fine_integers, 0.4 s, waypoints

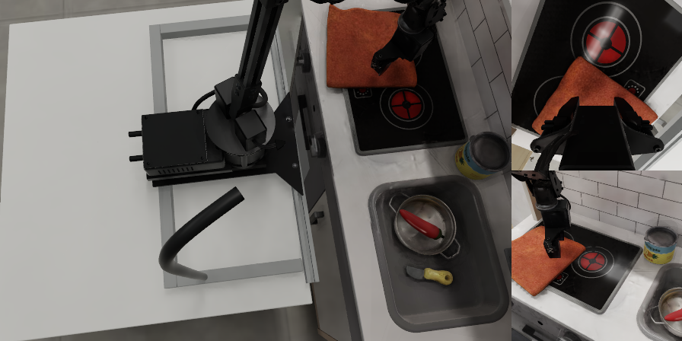R 260 107 92, 0 0 -100, -86 -51 0, 45. Camera -6 -230 695, 3 27 -96, 99 -12 0
26019,10739,9185,-27317,15503,-77,4534

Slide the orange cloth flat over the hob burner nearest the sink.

25846,10888,7070,-27374,15576,39,4672
